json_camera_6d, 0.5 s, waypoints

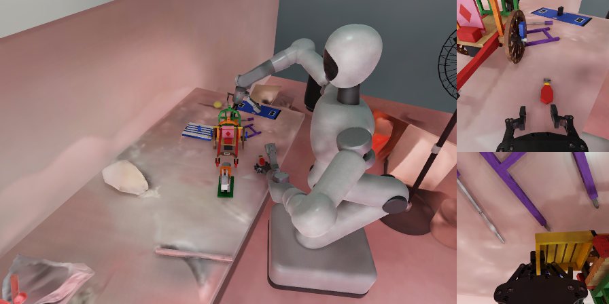R 12 -181 1631, -26 70 67, -6 68 -73, 5. L 167 64 1392, -20 -28 94, 97 -18 16, 40. Camera 1016, 0 -75 -66
{"right": {"position": [0.012, -0.181, 1.631], "rotation": [0.965, 0.226, 0.133, -0.057, 0.676, -0.734], "gripper": 0.005}, "left": {"position": [0.167, 0.064, 1.392], "rotation": [-0.126, -0.944, -0.305, 0.971, -0.181, 0.159], "gripper": 0.040}}

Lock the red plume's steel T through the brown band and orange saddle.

{"right": {"position": [0.012, -0.181, 1.631], "rotation": [0.965, 0.226, 0.133, -0.057, 0.676, -0.735], "gripper": 0.000}, "left": {"position": [0.181, 0.057, 1.405], "rotation": [-0.054, -0.945, -0.321, 0.994, -0.082, 0.075], "gripper": 0.041}}
